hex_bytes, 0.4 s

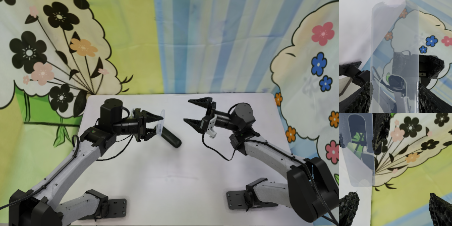R 58 623 382, -96 -5 28, 19 -84 51, 80. L -55 646 339, 90 35 24, 15 -80 58, 51. Camera 898, -2 86 52, 100 3 0

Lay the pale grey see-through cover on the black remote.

6B596569F7BA72C8EA25988F78E87493194A83392E
